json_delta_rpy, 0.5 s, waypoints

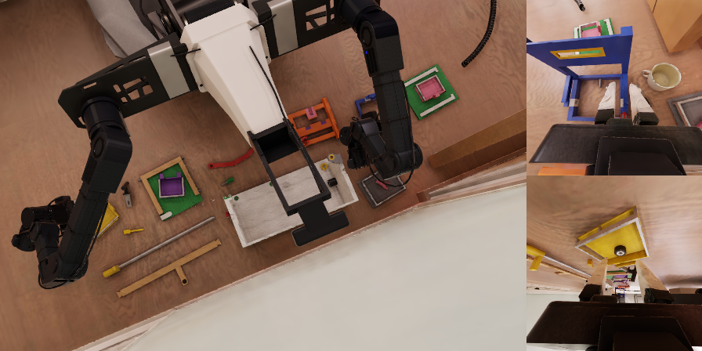R 15 -571 58, 8 48 -87, -98 18 1, 44. L 165 393 73, 8 82 -56, 98 -17 -11, 20. Camera 328 -115 1494, -13 6 -99, 42 91 0

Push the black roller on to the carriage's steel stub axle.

{"right": {"position": {"x": 0.2, "y": -0.2, "z": 0.1}, "rotation": {"roll": -0.1, "pitch": 0.0, "yaw": 0.0}}, "left": {"position": {"x": 6.8, "y": -6.9, "z": 23.5}, "rotation": {"roll": -12.1, "pitch": 13.4, "yaw": -11.6}}}
